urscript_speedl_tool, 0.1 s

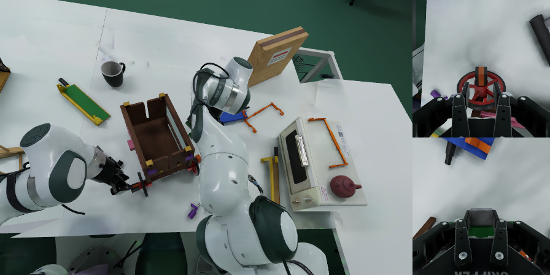R 134 785 433, -20 96 -17, 68 1 -73, 40. L -136 768 173, 43 90 -8, -41 27 87, 39. Camera 868, 17 89 43, 98 -19 0

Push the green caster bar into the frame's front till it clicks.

speedl(in_tool([0.002, 0.004, -0.003, 0.00, 0.00, 0.00]), a=5) # right
rq_move(252) # right
speedl(in_tool([0.000, 0.000, 0.000, 0.00, 0.00, 0.00]), a=5) # left
rq_move(143) # left
